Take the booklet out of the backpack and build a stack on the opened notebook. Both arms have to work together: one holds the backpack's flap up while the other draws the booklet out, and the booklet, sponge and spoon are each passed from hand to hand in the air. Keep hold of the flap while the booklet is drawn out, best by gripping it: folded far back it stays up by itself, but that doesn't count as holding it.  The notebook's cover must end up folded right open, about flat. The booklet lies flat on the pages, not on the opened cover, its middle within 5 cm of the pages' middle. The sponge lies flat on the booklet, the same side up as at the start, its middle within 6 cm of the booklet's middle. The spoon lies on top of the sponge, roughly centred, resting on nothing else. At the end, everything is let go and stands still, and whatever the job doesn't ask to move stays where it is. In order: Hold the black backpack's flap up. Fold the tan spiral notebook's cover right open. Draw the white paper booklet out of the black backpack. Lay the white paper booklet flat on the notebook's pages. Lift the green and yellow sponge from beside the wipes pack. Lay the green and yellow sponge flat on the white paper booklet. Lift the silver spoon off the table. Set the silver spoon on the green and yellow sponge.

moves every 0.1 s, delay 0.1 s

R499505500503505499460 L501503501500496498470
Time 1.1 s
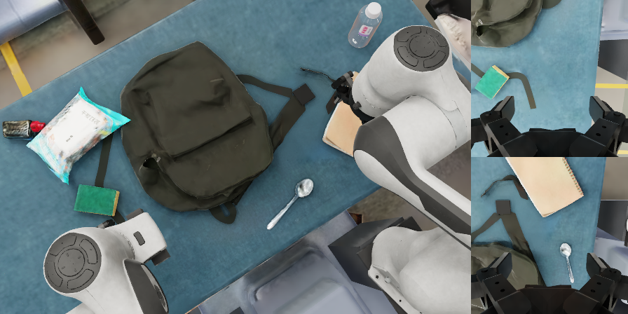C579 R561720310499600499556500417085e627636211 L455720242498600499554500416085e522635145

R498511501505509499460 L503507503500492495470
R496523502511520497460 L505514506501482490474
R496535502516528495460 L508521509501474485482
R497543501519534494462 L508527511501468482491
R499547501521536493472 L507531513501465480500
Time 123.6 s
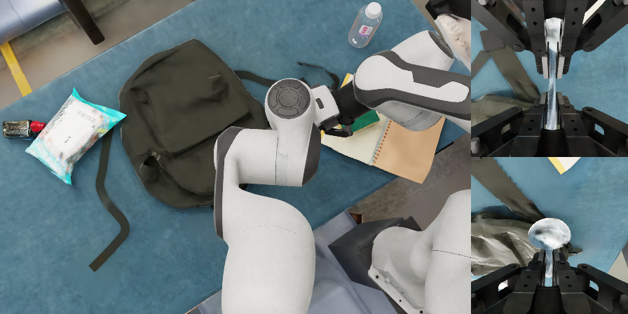C579 R546757315442577474541500409008e624630254 L538757312516599507541500409011e507636208

L500499500500500499538
L501499500500500499530
L502499500500501499522
L503499500500501499514
L503499500500501499506
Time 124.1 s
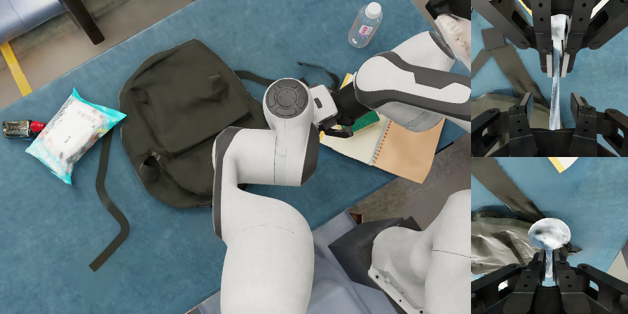C579 R546757315441577473542500409008e625631254 L537757312515599507542500409047e506636208

L503499500
L502499500
hold
hold
hold
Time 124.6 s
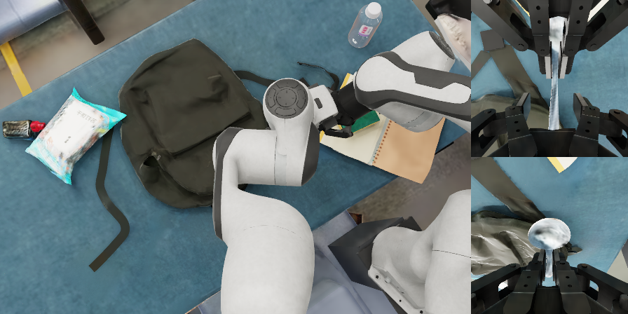C579 R546757315441577473541500409008e625631254 L538757312516598507541499409050e507636208

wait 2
L498493499
L497486499
R502501500 L488470492
R503502501 L480457484
R515504506 L465448468
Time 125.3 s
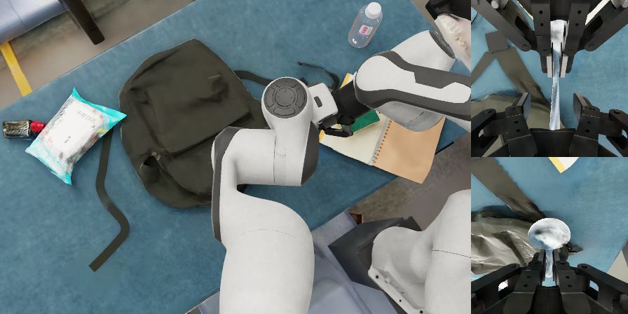C579 R546757315441577474541500409008e625631254 L537753312517598508541501409050e506634205

R527506511 L452444455
R545512518 L453453451
R557517523 L458463453
R566522526500497501493 L474479464
R570526527500496501493 L488491475
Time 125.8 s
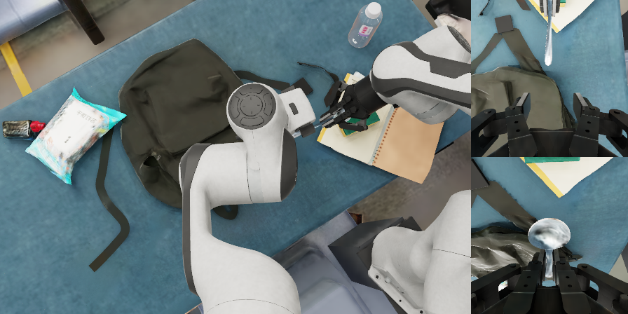C579 R558759320441576474539500408008e623631255 L522736302517598509541501409050e504629188

R564530526501496499493 L496499484
R542524521502496498493 L499503490
R538528522503495495493 L500503492
R526535518503494494493 L500502493
R521541514502495496493 L500501495
